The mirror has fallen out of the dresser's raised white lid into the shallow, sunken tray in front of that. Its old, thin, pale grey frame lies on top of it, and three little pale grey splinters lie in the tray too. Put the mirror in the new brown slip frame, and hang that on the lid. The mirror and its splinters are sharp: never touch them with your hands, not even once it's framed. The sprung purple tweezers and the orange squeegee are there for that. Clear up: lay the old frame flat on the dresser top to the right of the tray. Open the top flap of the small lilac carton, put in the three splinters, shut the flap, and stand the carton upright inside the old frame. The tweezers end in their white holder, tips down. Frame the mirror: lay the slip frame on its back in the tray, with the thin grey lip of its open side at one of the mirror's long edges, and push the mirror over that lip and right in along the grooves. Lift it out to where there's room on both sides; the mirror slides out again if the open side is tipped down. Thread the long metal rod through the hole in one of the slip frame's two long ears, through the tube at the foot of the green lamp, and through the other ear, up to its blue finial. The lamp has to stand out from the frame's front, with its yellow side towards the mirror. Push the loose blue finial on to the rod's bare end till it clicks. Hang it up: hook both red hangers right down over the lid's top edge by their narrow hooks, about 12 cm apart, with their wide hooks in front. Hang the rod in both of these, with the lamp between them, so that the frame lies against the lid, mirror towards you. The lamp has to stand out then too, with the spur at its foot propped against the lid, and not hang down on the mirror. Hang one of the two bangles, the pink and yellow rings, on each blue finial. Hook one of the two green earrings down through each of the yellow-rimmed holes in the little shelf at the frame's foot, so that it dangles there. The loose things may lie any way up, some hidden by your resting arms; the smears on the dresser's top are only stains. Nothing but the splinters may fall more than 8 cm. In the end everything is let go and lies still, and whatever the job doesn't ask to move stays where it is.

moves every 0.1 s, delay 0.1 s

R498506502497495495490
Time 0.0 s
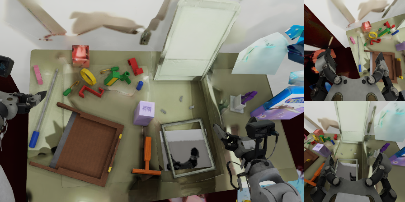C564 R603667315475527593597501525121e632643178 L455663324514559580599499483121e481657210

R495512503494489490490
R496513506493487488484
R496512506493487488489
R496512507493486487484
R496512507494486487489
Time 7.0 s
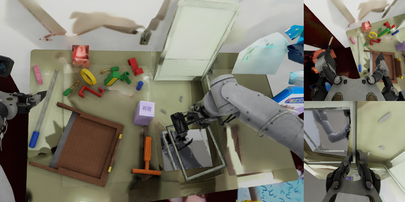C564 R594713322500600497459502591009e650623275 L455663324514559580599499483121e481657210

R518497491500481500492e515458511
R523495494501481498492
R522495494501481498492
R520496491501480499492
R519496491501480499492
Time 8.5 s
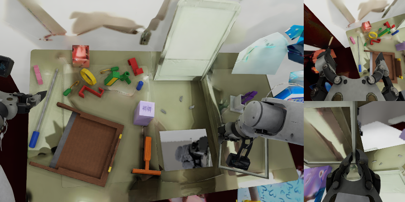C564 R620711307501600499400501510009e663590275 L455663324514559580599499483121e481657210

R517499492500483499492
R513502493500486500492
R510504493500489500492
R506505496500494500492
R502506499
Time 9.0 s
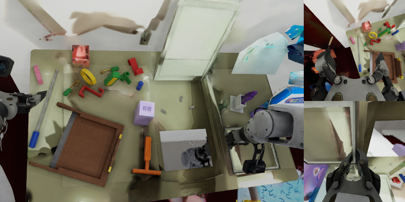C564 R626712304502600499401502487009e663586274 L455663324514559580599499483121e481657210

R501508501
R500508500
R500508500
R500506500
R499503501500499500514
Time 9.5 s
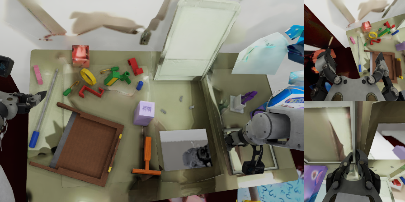C564 R627716304502600499401502487009e663587275 L455663324514559580599499483121e481657210

R499501501500499500514
R499500501500500500512
hold
hold
hold
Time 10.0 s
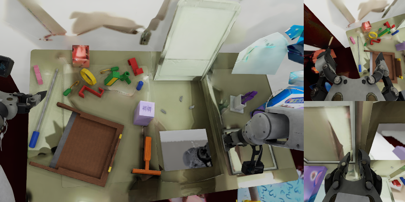C564 R626716304502600499401502486022e663586274 L455663324514559580599499483121e481657210

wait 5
R500480500
R500460500
R486456507503493502500
R475462510504487503500
R467475509504483504513
R465485511505482504513
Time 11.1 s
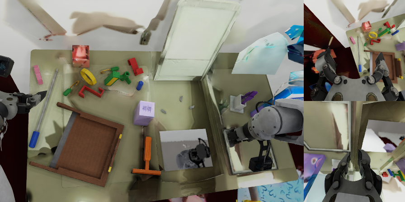C564 R619699306499600502404499472026e663578273 L455663324514559580599499483121e481657210

R475493507503488503508
R474494506503487503508
R469493507503484503507
R475494505503488502505
R475494506503487502508e491499508
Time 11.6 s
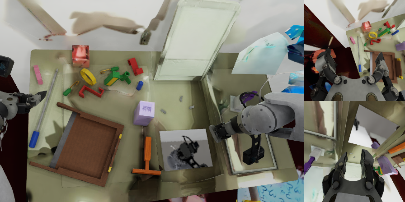C564 R605696310492599507413497451041e658576277 L455663324514559580599499483121e481657210

R470494506503484503508
R475494506502488503505
R476494506503488503508
R470493508504484503507
R476494506503488502505e482492510
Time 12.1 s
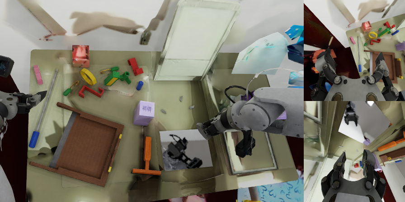C564 R591693313485598509428495431054e652574281 L455663324514559580599499483121e481657210

R476495507503488502508e480491510
R471493509503484503508
R476493508503487502505
R476494508503488502508
R470493507503484503507
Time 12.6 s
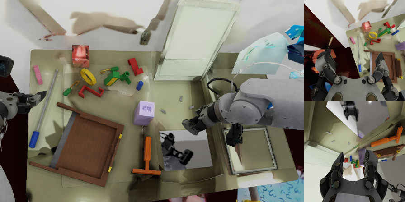C564 R579690316479597509445496416064e642571286 L455663324514559580599499483121e481657210

R475494507503488503505e476489508
R475494507503488503500e473487507
R473493509504484502500
R478494509504488502500
R477494507503489502500
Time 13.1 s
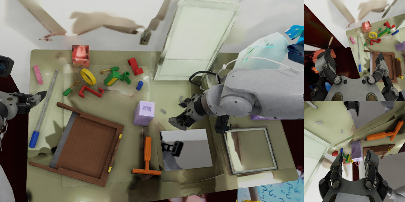C564 R565686320471595508466498406068e632568289 L455663324514559580599499483121e481657210

R476495505503487502500e473491504
R475494507503488503500e469488503
R489497505502493500500
R491497505502494500500
R489497503502494501500
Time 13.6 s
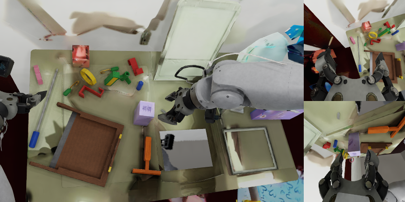C564 R556685321467594506482500402068e622566290 L455663324514559580599499483121e481657210

R488496504502494502500e479491499
R490498502501495501500e477490499
R495498504502495499500
R494498503501496500500
R494498503501496501500e484494498
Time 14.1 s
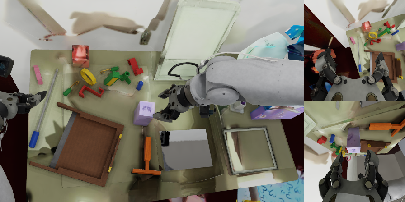C564 R551683323464593505491502400068e615564290 L455663324514559580599499483121e481657210

R493498503501496501500e481492497
R497498503502497499500
R499498502
hold
hold
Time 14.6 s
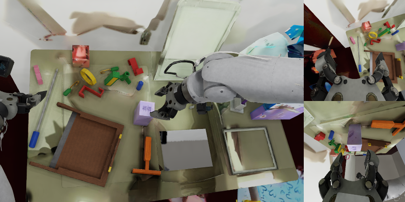C564 R549683323463593505494503400068e610563289 L455663324514559580599499483121e481657210

hold
R497509500
R494517501
R493520499
R495517499e480507501
R497510499e480500498
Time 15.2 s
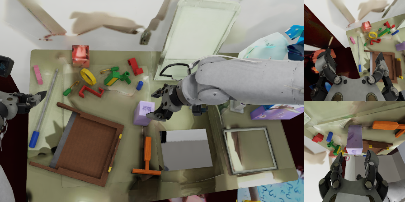C564 R546689324462592505494503400068e608566290 L455663324514559580599499483121e481657210

R499508500
R498507501
R497508501
R497508500e486503499
R497508501e484502498
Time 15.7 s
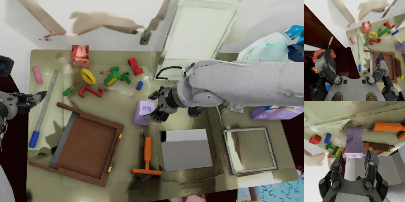C564 R545692324462593505494503400068e602568290 L455663324514559580599499483121e481657210

R499508500
R499506500
R499503500500500500460
R500501500501500500460
R500501500501500500460
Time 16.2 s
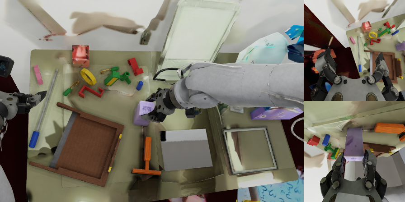C564 R544694324463593505495504400053e598569290 L455663324514559580599499483121e481657210

R500501500500500500460
R500501500500500500460
R500501500500500500460
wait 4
R500489500500501500490
R500480500499502500490
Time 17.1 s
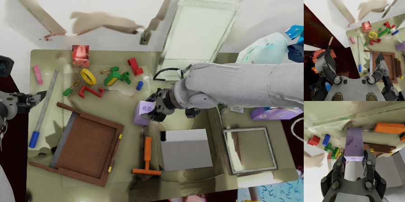C564 R545694323463593505494503400053e599567290 L455663324514559580599499483121e481657210

R499475501500503500490
R500479502
R500484501 Le493499496
R500487502498509500490 Le491498495
R499489501496515500490
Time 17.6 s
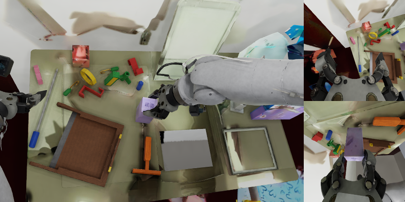C564 R545685324465593507487502401053e600562288 L455663324514559580599499483121e480657209

R498491500497511500490
R499494501497512500490
R499497501496517499490
R499498500495518499490
R498497500495518499490
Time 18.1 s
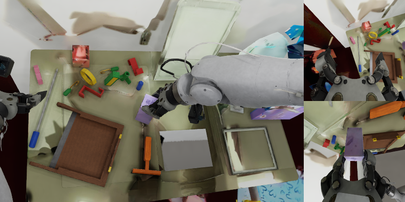C564 R545684324469595509460496408053e601560287 L455663324514559580599499483121e478657208

R499497501495519499490 Le492498496
R499497500495519500490 Le492498495
R499498500496519500490
R499498499495518499490
R498499499495518499490
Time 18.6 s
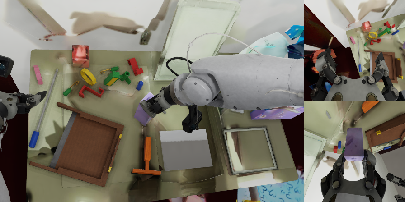C564 R545683324475596511432491428053e602560287 L455663324514559580599499483121e477657207

R498498501496519499490
R498498501495519500490
R498498500495518500490e508506504
R498498501495519499490
R497498500495519500490
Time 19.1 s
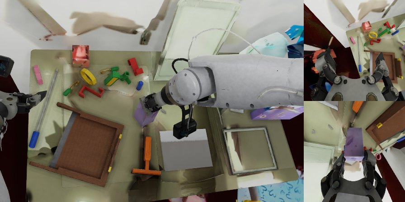C564 R545683323482598511411488456053e603562288 L455663324514559580599499483121e476656207

R497498501496519500490 Le494498497
R498498501496519500490 Le494498496
R498498501495519500490
R498498502495519499490
R498498502496519499490
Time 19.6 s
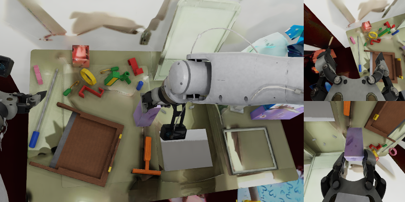C564 R545682323488599508401489490053e603565290 L455663324514559580599499483121e475656207

R497498502496518500490e505509504
R497498501495518500490e505509504
R498498502495519500490
R498498502496519500490
R498499501496519499490
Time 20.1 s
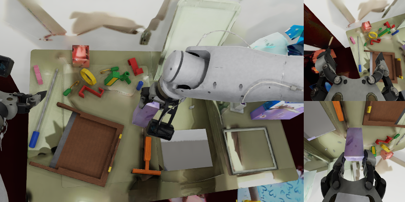C564 R544682323492600503403491524053e603568291 L455663324514559580599499483121e475656206

R499499501495519499490e491499499
R498498502495519500490e488497497
R500497504496518499490
R500497504496518499490
R499498503496518500490
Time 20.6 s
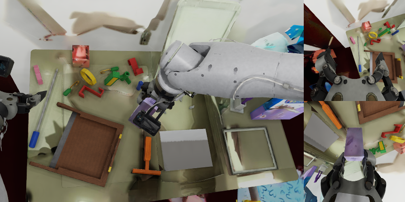C564 R544681323493600496417497556053e601569291 L455663324514559580599499483121e475656206

R499499502495519501490 Le495499497
R499499502494519502490e494498498 Le495499497
R499499502494518502490e494497498
R500498504498510501490
R501498504
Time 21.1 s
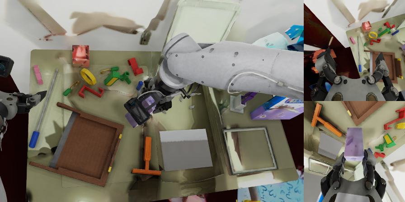C564 R543681323489599489437502578053e599569290 L455663324514559580599499483121e474656206

R500498502
hold
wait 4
R500499500497508501490
R499499500494515502490
R500499503494518503490
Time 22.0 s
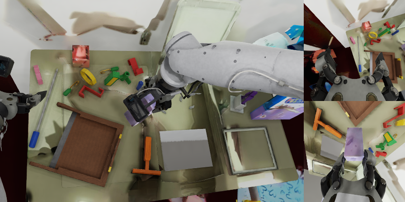C564 R542680323486598487446504584053e600569290 L455663324514559580599499483121e474656206

R500500502494518504490
R501500502494517505490
R501500502493517505490
R501500501493518505490
R500500502494518506490
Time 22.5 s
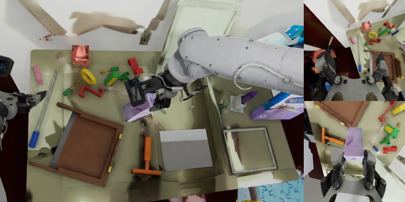C564 R541680324472594482475511596053e604570291 L455663324514559580599499483121e474656206

R501499500493517506490e521507504
R501499500493517506490e523508504
R498499500493518507490
R499500499493517506490
R500500499492517506490
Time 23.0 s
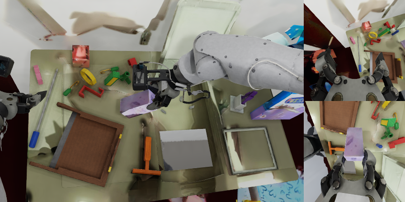C564 R541679325457589483504521598053e612572292 L455663324514559580599499483121e474656206

R499500499492517506490
R499500500493517506490
R499499499493517506490e522508500
R500499499496510504490e517507500 L514504499505504503492
R500500498498503502490 L529508497509508507492
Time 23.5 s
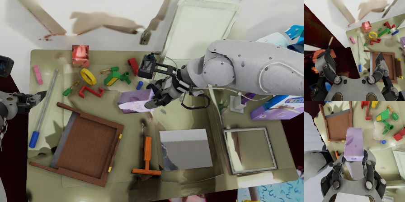C564 R541678325445582487528533590053e619573293 L457663325515556582598502481119e475656204

L526510495506507505495
L526510495506507504491
L529509496509508507492
L525510495506506505494
L525510495506507504491
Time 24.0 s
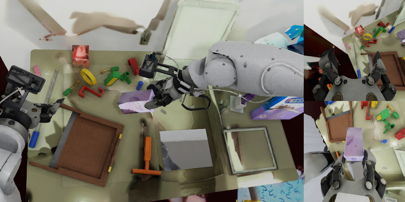C564 R540678325444582486528534590053e621574293 L470667323520547586594515470106e480655195

L531509496509509506491
L525511495506506505494
L525511495506506505491e496495486
L530510496509508507492e492494486
L525512494505507505495
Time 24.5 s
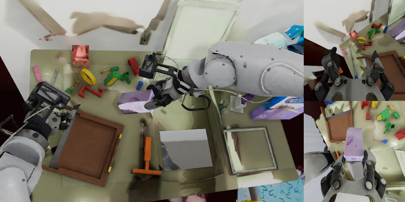C564 R540678325444582486528534590053e621574293 L484670322527535590587531462091e480653188

L525512495505507505491
L529510496509509507492
L525510495506507505494
L524511495506507505491
L530510496509508507491
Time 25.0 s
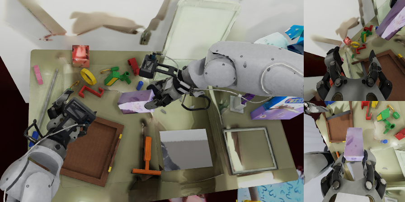C564 R540678325444582486528534590053e621574293 L496673320534526590579544457080e477652185

L524511496506507505494
L525510496506507505495
L529510497509508507500
L526509496506507505500
L523509497506506505500
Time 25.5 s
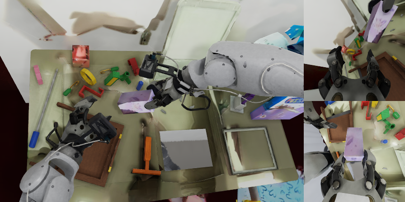C564 R540678325444582486527534590053e621574293 L510678318544518588568558454071e475651186

L523507498508507506500
L525509497507507505500
L513505499504504503500
L511504499503503503500
L511503500503503503500
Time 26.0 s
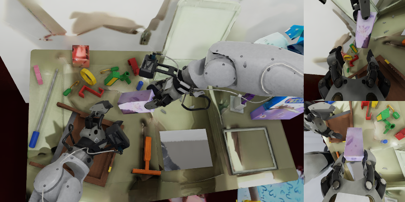C564 R540678325444582486527534590053e621574293 L518681317550513586559567456071e474652188

L513504499503504503500
L510502500503503502500
L508502500503502502500
L507502500502502502500
L507503500502502502500
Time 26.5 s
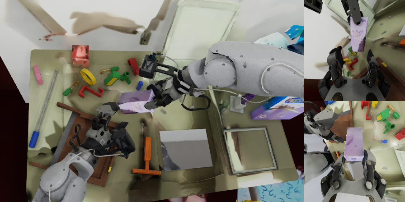C564 R540678325444582486527534590053e621574293 L523682317554511584554571456071e474653190

L507502500502502502500
L506502500
L503500500
hold
hold
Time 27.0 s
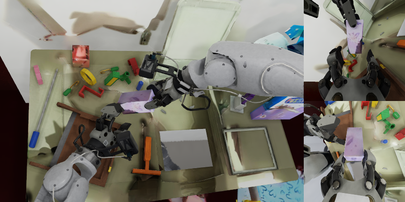C564 R540678325444582486527534590053e621574293 L525683316555510583552573456071e474653192

hold
L507501510501501500500
L512502517
L510500514
L508501511
L507502511
L507501511
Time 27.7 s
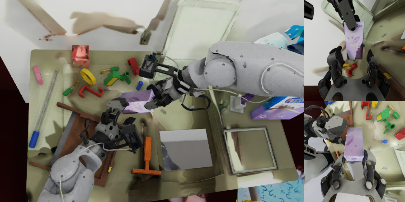C564 R540678325444582486527534590053e621574293 L530684323556509582552573456071e477655197

L505501508
L504501506
L504501506
L505501507
L505502507
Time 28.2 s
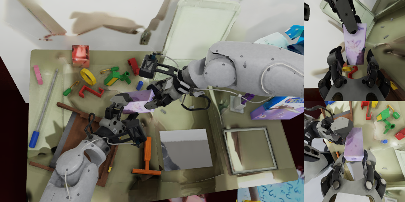C564 R540678325444582486527534590053e621574293 L532684326556509582552573457071e478656200

L504501506
L502501504
L501500502500500501460
L501501501500500501460
L501500500500501501460
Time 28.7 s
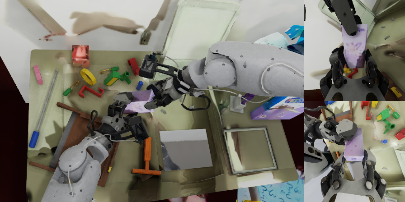C564 R540678325445582486527534590053e621574293 L533684328556510583552574457055e479657202

L501500500500501500460
L501500500500500500460
L501500500500500500460
hold
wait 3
R499500500500500500516
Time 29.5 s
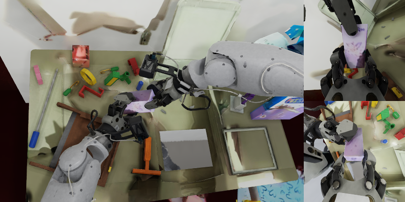C564 R540678325445582486528533590053e621574293 L533684328556510582551574456055e479657202

R499500500500500500516
R500500500500500500514
L498500500
L498500500
hold
